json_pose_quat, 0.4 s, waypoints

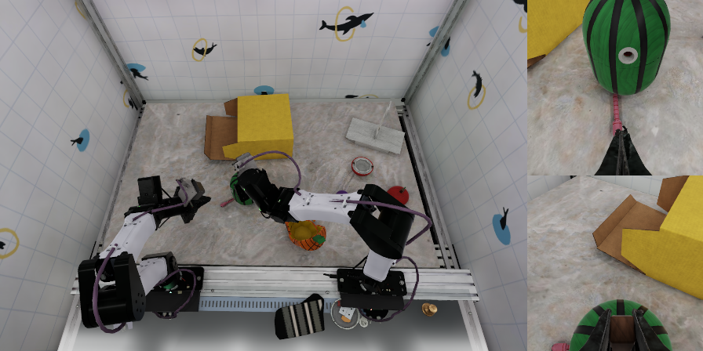R 296 88 158, 76 47 -45, 53 -85 1, 15. L 231 205 103, 45 -74 -51, -85 -53 1, 0. Camera -165 -14 946, 50 4 -87, 2 -100 -3
{"right": {"position": [0.296, 0.088, 0.158], "rotation": [0.140, -0.819, -0.239, -0.503], "gripper": 0.015}, "left": {"position": [0.231, 0.205, 0.103], "rotation": [0.245, 0.759, -0.421, 0.431], "gripper": 0.000}}

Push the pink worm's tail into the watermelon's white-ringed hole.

{"right": {"position": [0.295, 0.088, 0.158], "gripper": 0.000}, "left": {"position": [0.232, 0.205, 0.076], "rotation": [0.244, 0.764, -0.416, 0.429], "gripper": 0.012}}
